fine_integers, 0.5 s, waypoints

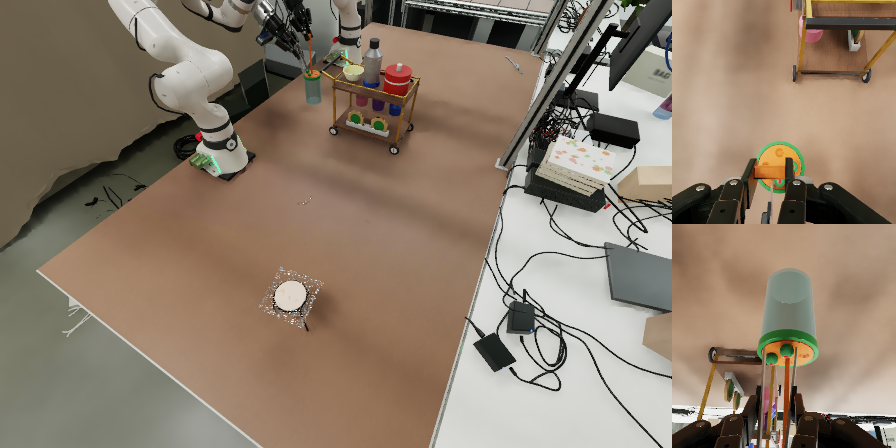R -16 40 222, 76 2 -65, -5 100 -4, 35. L 41 50 294, 42 3 -91, 5 -100 -1, 27. Camera 825 -1088 780, -30 52 -80, 87 49 -1
-1637,4017,22197,-827,22727,-145,3482,4105,5041,29352,-30497,-776,-6757,2676

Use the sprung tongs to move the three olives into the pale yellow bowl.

-1353,4624,21763,-594,22650,66,2605,4108,5009,29362,-30492,-781,-6777,4
